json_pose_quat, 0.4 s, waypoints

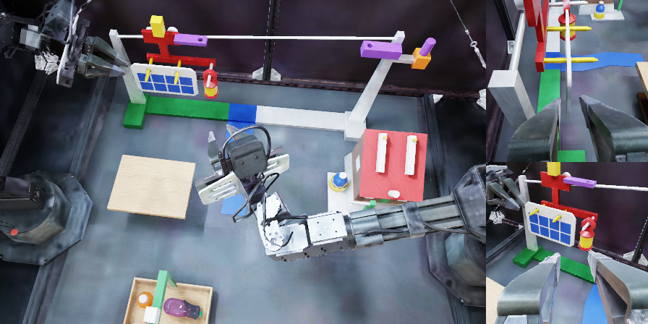R 102 79 269, 87 47 -12, 48 -88 4, 24. L 281 309 199, 3 -92 -39, -100 -4 2, 15. Camera -230 25 838, 44 2 -90, 9 -100 2
{"right": {"position": [0.102, 0.079, 0.269], "rotation": [0.150, -0.722, -0.198, -0.646], "gripper": 0.024}, "left": {"position": [0.281, 0.309, 0.199], "rotation": [0.390, 0.604, -0.573, 0.393], "gripper": 0.015}}

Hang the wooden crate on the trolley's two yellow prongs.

{"right": {"position": [0.124, 0.021, 0.282], "rotation": [0.264, -0.682, -0.264, -0.629], "gripper": 0.026}, "left": {"position": [0.203, 0.310, 0.218], "rotation": [0.357, 0.660, -0.585, 0.308], "gripper": 0.021}}
